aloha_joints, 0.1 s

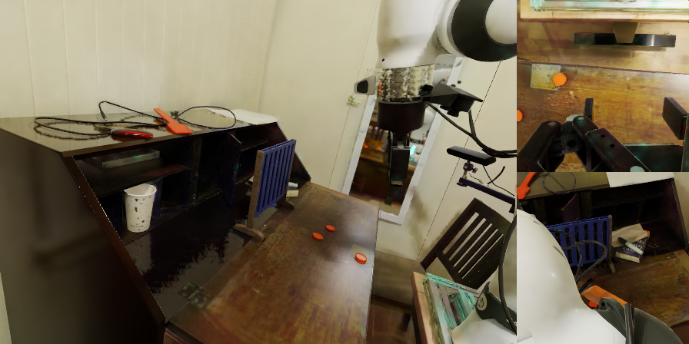R joints 1 -40 7 -149 -3 96 5, 274 13 275, -22 -15 -96, -5 99 -14, 67. Camera 344 588 430, 33 -89 -33, -90 -39 16
[0.010, -0.691, 0.128, -2.602, -0.055, 1.676, 0.084, 0.77]

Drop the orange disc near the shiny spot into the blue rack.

[-0.084, -0.668, 0.147, -2.623, -0.148, 1.755, 0.240, 0.60]
